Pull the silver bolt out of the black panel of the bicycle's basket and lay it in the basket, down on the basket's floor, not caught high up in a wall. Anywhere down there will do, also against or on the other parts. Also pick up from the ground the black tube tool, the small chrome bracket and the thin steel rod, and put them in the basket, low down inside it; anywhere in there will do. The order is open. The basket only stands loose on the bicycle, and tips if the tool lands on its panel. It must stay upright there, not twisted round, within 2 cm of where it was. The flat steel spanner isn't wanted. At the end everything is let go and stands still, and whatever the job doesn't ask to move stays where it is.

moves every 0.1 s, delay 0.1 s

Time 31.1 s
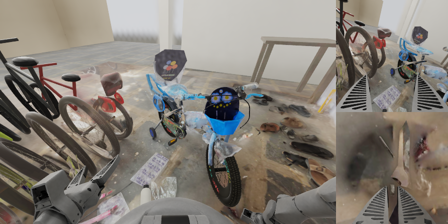C534 R608747310499600500562500579025e605582276 L436606330498532595594469512119e455561167 E500533

R500500500
hold
R500499500
R500498500
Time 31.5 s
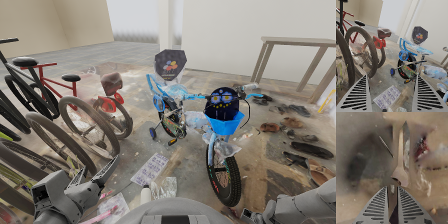C534 R607747310499600500562500578025e605582276 L436606331498532595594469512119e455561167 E500533

R502498501
R504499501
R504500500
R504500499
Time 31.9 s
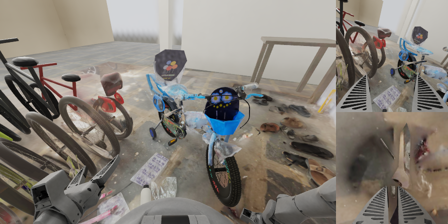C534 R606747310498600501562501578025e605582277 L436606331498532595594469512119e455561167 E500533

R504500499
R504500500
R503500500
hold
hold
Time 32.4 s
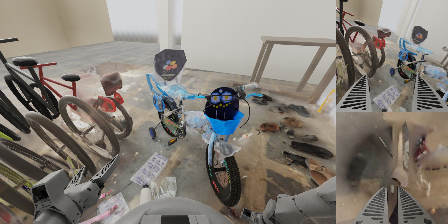C534 R607747311499600501562500578025e605582277 L436606331498532595594469512119e455561167 E500533

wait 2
R500501500500500500495
R500502500500500500495
R499502498500500500495
R498501499500500501495
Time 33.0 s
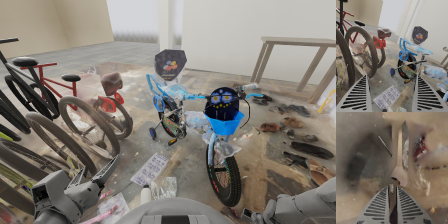C534 R608747311499600501562500578019e605582277 L436606331498532595594469512119e455561167 E500533

R498501500500500501495
R498501501500500500495
R496501501500500500495
R498500501500500500495
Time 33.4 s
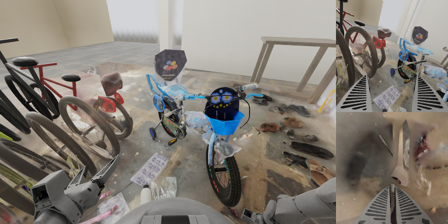C534 R608747310499600500562500579011e605582276 L436606331498532595594469512119e455561167 E500533

R498500501500500501495
R498500501500500501495
R498500501500500500495
R499500501500500500508
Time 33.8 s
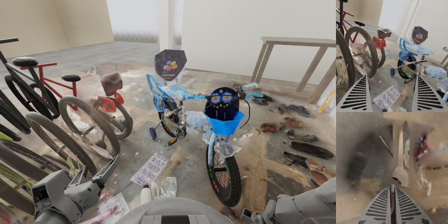C534 R608747310499600500562500579010e604583276 L436606331498532595594469512119e455561167 E500533

hold
hold
hold
hold
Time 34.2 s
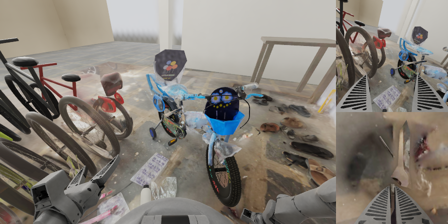C534 R608747310499600500562500579010e605582277 L436606331498532595594469512119e455561167 E500533

R500491500
R500482500
R506473501
R508468502
R514459502
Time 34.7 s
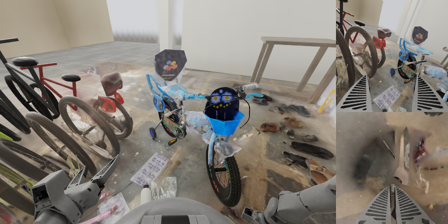C534 R607740309498600500562501579010e611574278 L436606331498532595594469512119e455561167 E500533

R518452502
R519446507500502498500
R516443511500503498500e524462482
R510441517499503497500e518467484
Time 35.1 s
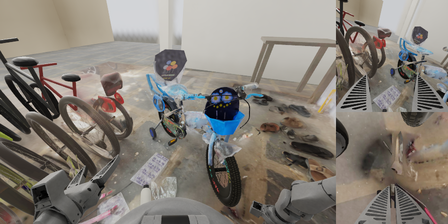C534 R611721310499600499562501579010e620559276 L436606331498532595594469512119e455561167 E500533

R508442514497504496500
R502443521497503495500
R499444523497503494500
R495444523496504494500
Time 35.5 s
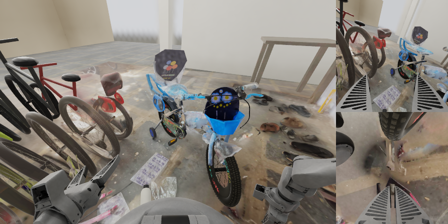C534 R613702315504600495564501576010e625549273 L436606330498532595594469512119e455561167 E500533

R494444524496504495500
R493445525497504496500
R492445524497504496500
R492445523499503498500
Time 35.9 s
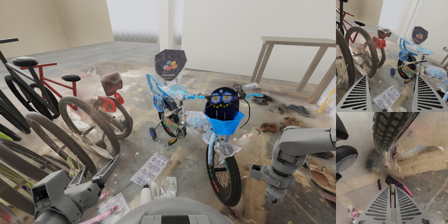C534 R611678324511599488570501572010e624541280 L436606331498532595594469512119e455561167 E500533

R491446523500503499500e497482510
R490446524501504500500
R491447522502504500500
R490447522503503502500
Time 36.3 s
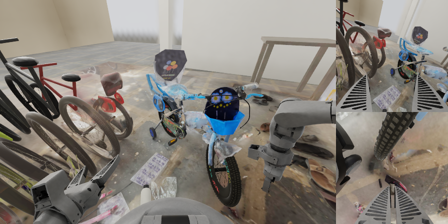C534 R607656334512599488573500568010e623534285 L436606331498532595594469512119e455561167 E500533

R489447523504503503500
R490446525506504503500
R488446524506504504500e500473499
R488447522506504505500e500472497
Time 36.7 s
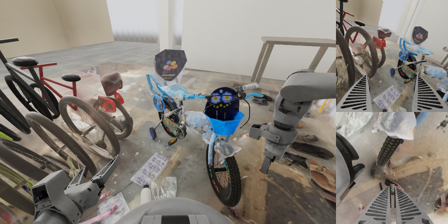C534 R602636342507599493576499565010e623526285 L436606331498532595594469512119e455561167 E500533

R487444529508504505500
R487446526508504505500
R488447524508504505500
R488446525508504505500
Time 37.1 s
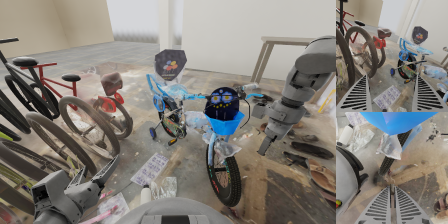C534 R596615352499600502579499561010e623516284 L436606331498532595594469512119e455561167 E500533

R488445525508503506500
R488446524508503506500
R490447524508504505500
R485449525507505505500
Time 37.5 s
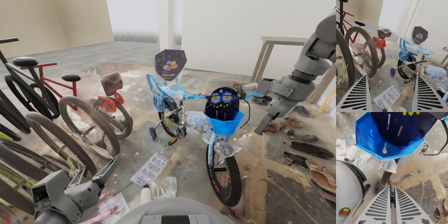C534 R592597361492599512582499558010e622508282 L436606331498532595594469512119e455561167 E500533

R483451526507505505500
R480467527505505504500
R477483525503505504500
R482496518501504503500e487485511
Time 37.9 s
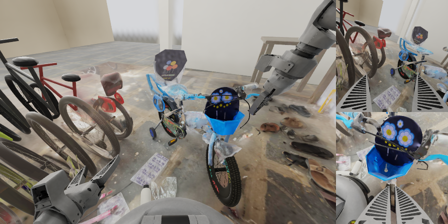C534 R583578373485596523586501551010e618500285 L436606331498532595594469512119e455561167 E500533

R480504518500504502500e485485512
R476503524501504502500
R478509520499503501500
R480517517499503501500
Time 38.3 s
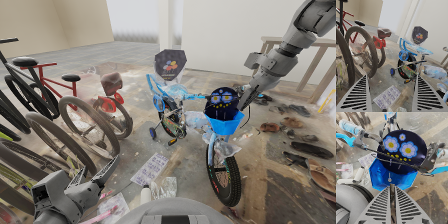C534 R574579380482596524589505546010e613495291 L436606331498532595594469512119e455561167 E500533

R479523518499503502500e484496516
R487519512e487493510
R493520509
R495528507
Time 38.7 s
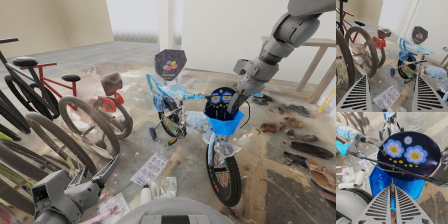C534 R567586386481595523590507543010e608495296 L436606331498532595594469512119e455561167 E500533

R498537504
R498536501
R499524499
R499521499
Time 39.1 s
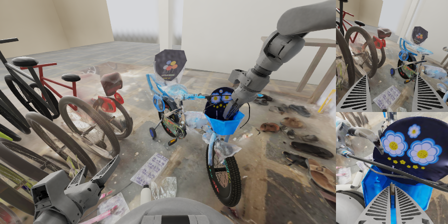C534 R566596388481595524590507544010e608498298 L436606331498532595594469512119e455561167 E500533

R499521500
R499521499
R499517499
R500514499
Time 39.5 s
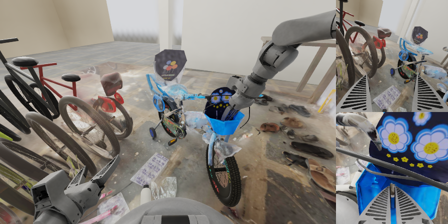C534 R566604389481595523590507544010e608502299 L436606331498532595594469512119e455561167 E500533

R500513499
R500511499
R500509499
R500508499
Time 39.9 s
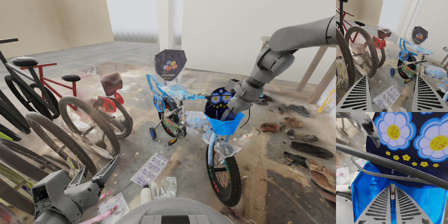C534 R565607389481595523590507544010e608503300 L436606331498532595594469512119e455561167 E500533

R501508498
R501508499
R501508499
R501505499
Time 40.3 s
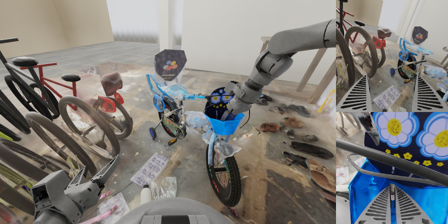C534 R565609389481595523590507544010e608504300 L436606331498532595594469512119e455561167 E500533

R502503499
R501503499500501500514
R501503499500501500511
R501502498499501500505
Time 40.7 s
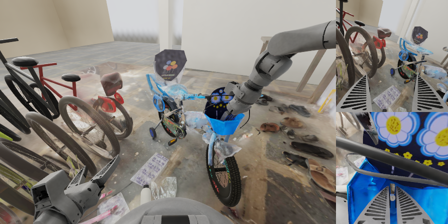C534 R565610389481595523590507543018e608504300 L436606331498532595594469512119e455561167 E500533

hold
hold
R500501498
hold
